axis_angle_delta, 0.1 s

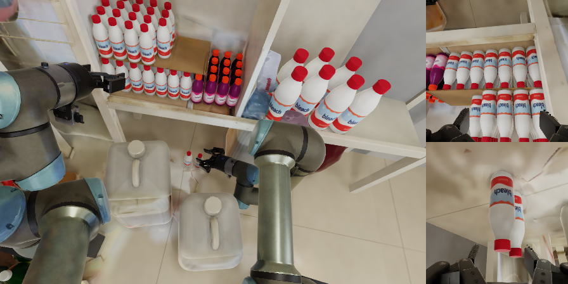R 504 31 140, 31 79 -53, -93 36 0, 60. L 376 309 713, 82 -1 -57, -1 100 -3, 88. Camera -6 -8 1201, 49 0 -87, 25 -96 14

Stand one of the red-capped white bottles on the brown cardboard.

right position: 0.1 0.7 -1.7; rotation: -0.25 0.95 0.17 0.2; gripper: 4.7
